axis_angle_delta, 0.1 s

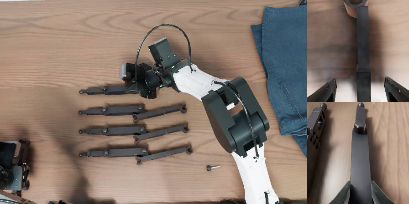R 395 113 30, -2 81 -59, 100 3 0, 19. L 142 436 24, 34 -1 -94, -7 -100 -1, 52. Camera 30 19 907, 34 1 -94, -2 -100 -2

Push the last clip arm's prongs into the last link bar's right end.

right position: 0.0 0.0 0.0; gripper: 1.1
left position: 0.0 -0.4 -0.3; rotation: -0.67 0.02 -0.74 0.6; gripper: 4.4
